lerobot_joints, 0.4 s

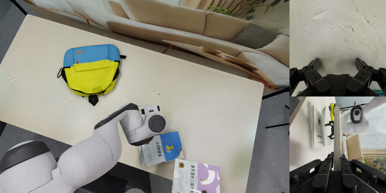R joints -86 22 -6 -135 46 80 66, 173 -499 155, 73 67 -14, 17 2 99, 12. L joints -55 33 9 -119 1 152 -122, 420 -189 7, 9 5 -99, 47 -88 -1, 85. Camera 324 -178 1003, 23 7 -97, 28 -96 0
{"right_j1.pos": -86.2, "right_j2.pos": 22.2, "right_j3.pos": -6.2, "right_j4.pos": -134.5, "right_j5.pos": 46.0, "right_j6.pos": 79.8, "right_j7.pos": 65.7, "right_grip.pos": 14, "left_j1.pos": -55.1, "left_j2.pos": 32.6, "left_j3.pos": 9.5, "left_j4.pos": -119.1, "left_j5.pos": 1.5, "left_j6.pos": 152.4, "left_j7.pos": -121.8, "left_grip.pos": 100}

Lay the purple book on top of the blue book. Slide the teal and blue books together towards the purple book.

{"right_j1.pos": -83.3, "right_j2.pos": 19.0, "right_j3.pos": -3.4, "right_j4.pos": -139.8, "right_j5.pos": 45.9, "right_j6.pos": 82.8, "right_j7.pos": 65.4, "right_grip.pos": 0, "left_j1.pos": -54.8, "left_j2.pos": 33.3, "left_j3.pos": 9.2, "left_j4.pos": -118.9, "left_j5.pos": 1.4, "left_j6.pos": 153.1, "left_j7.pos": -121.6, "left_grip.pos": 100}
